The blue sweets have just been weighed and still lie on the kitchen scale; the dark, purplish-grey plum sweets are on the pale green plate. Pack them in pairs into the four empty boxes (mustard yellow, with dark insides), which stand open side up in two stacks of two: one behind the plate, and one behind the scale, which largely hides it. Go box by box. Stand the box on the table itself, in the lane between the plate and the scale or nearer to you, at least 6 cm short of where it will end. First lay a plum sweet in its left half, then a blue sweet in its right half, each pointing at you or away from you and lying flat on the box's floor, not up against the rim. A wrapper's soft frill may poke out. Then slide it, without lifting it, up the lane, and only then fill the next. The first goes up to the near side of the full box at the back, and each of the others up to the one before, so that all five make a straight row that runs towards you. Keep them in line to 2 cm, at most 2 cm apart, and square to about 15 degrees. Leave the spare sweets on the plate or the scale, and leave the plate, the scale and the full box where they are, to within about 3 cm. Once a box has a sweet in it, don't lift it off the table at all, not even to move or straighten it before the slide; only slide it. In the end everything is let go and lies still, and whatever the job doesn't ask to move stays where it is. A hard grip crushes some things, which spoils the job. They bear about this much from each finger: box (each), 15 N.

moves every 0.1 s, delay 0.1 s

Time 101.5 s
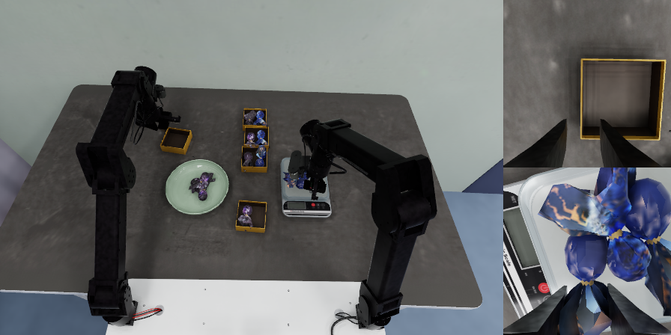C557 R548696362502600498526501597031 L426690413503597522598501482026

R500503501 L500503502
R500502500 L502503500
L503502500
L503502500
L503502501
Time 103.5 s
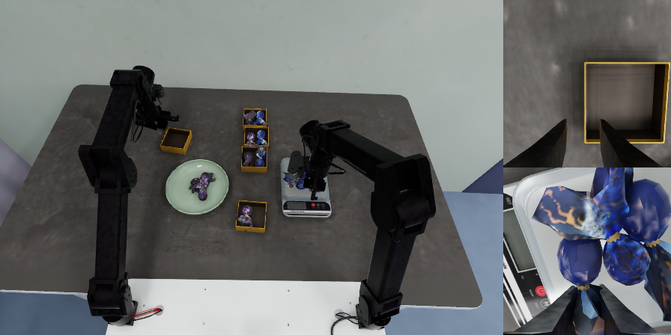C557 R548696362502600497526502596018 L426690414505598521598499481026

R498469500501504501490
R497468499501509501490
R496471498501514500490
R495475498500517500490
R497485499500512500490
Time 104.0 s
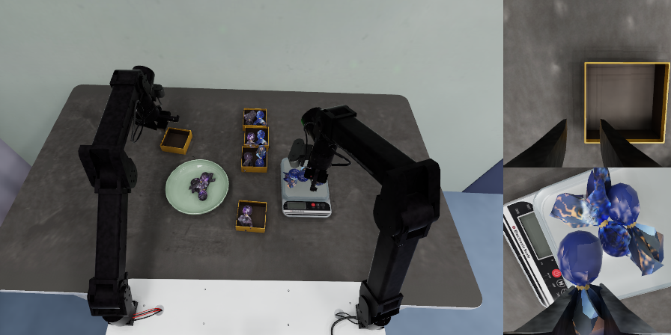C557 R547683361501600497540502592018 L426690414505598521598499481026

R499493500501506500490
R500497501
R500497502
R500498503
R500498503
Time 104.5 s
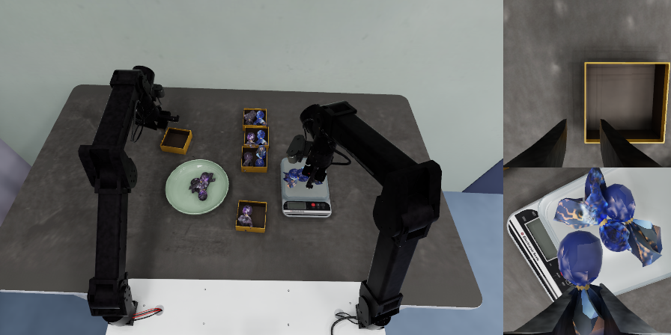C557 R546682361501600497545502589018 L426690414505598521598499481026

R500498502
R500498502
R500499502
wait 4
R491501495500507500490
R482502490500515500490
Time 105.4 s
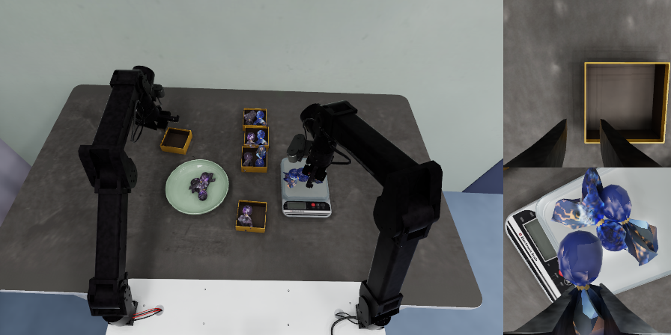C557 R546682361502600498547501588018 L426690414505598521598499481026

R476502486500520500490
R476503485500523500490
R476504486500524500490
R476505487500524500490
R477505487500524499490
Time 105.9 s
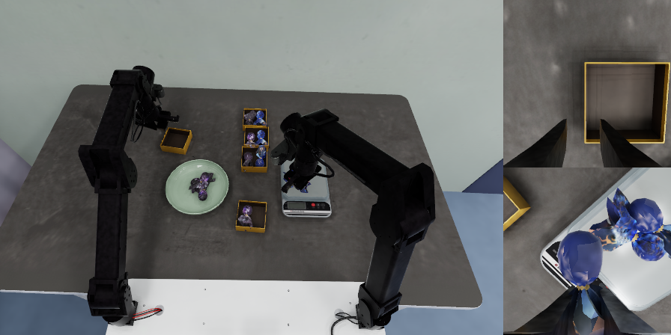C557 R533683354501600498573501568018 L426690414505598521598499481026

R477505487500524499490
R478507487500524499490
R479508488500524499490
R479508488500524499490
R479509488500524499490
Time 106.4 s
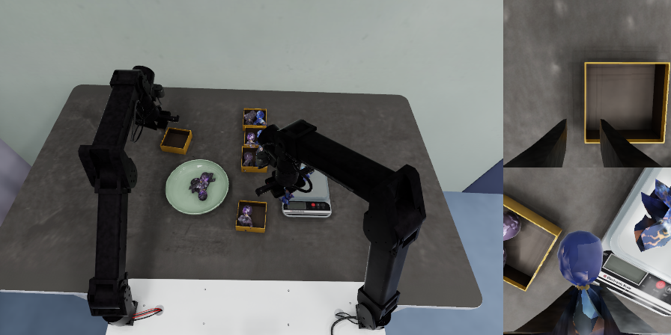C557 R522685347501600497592500538018 L426690414505598521598499481026

R478511487500523499490
R477512487500523499490
R478513488500524499490
R481515490500524499490
R485520492500520499490
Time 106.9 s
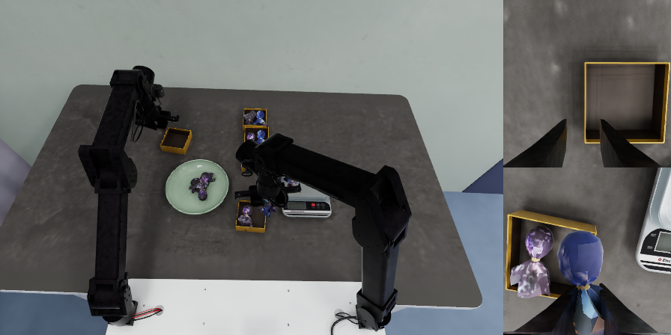C557 R510690341500600497600500504018 L426690414505598521598499481026

R488523493501516499490
R494516497501509499490
R499515501501504499490
R502517502
R503519501
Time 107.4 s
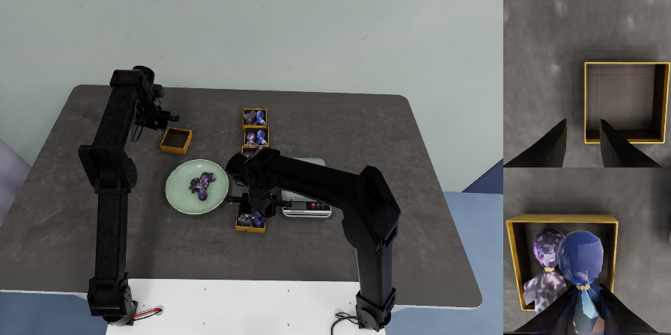C557 R506698338500600497600500491018 L426690414505598521598499481026

R503515502
R502512502
R503511502
R503510502
R503510501
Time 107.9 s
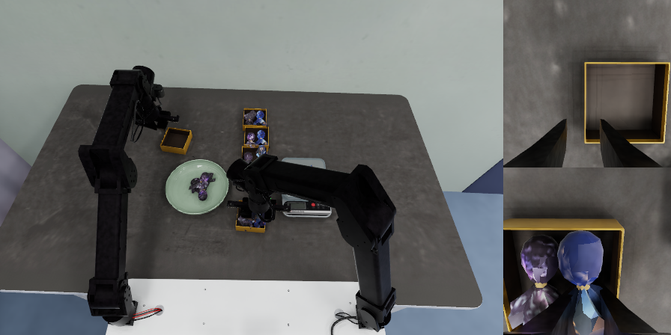C557 R506703339500600497600500491018 L426690414505598521598499481026

R503510501
R503509501
R503506502
R504503501
R504502501
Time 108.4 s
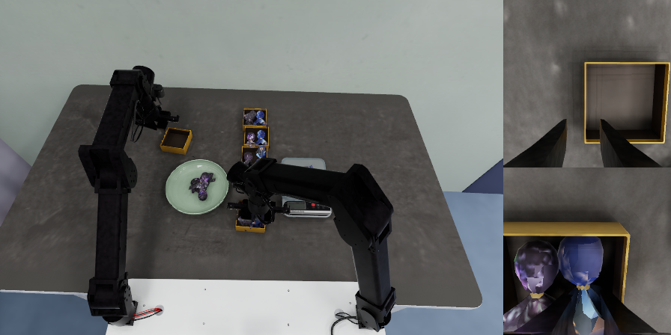C557 R506706339500600497600500490018 L426690414505598521598499481026

R504502501
R504502501
R503502501
R502501501
hold
hold
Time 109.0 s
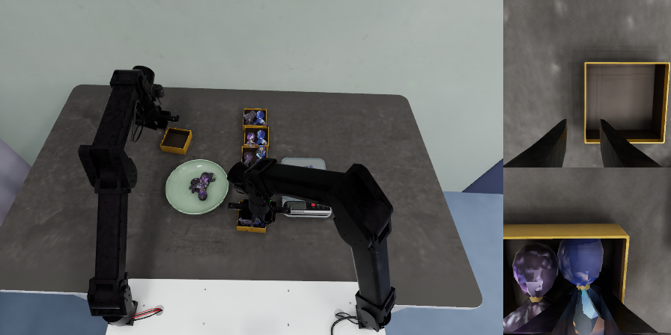C557 R507706339501600497600499490018 L426690414505598521598499481026

hold
R500500500500500500514
R500500500500500500506
hold
hold
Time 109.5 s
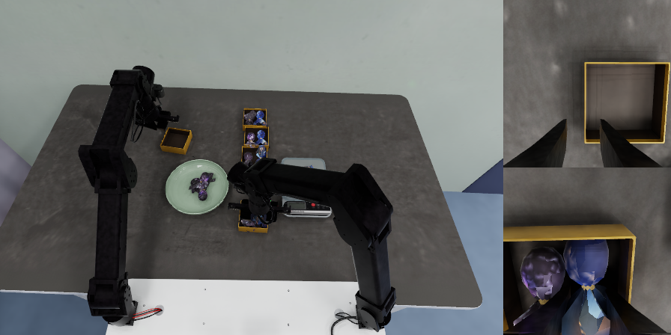C557 R507706339501600497600499490025 L426690414505598521598499481026

hold
hold
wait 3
R500486500
R500472500
R499468496501500500500 L501503500500499499500
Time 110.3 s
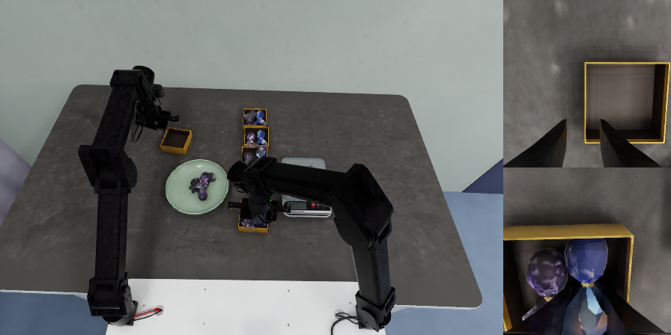C557 R507702339501600498600499490025 L426690414505598521598499481026

R498471491502499499500 L501507501500500497500
R495484479509497498500 L501511502500500495500
R491492471516496499500 L501511503501500494500
R492497481512498500500 L501506502501500496500
R492504490512499501500 L502507504501500496500
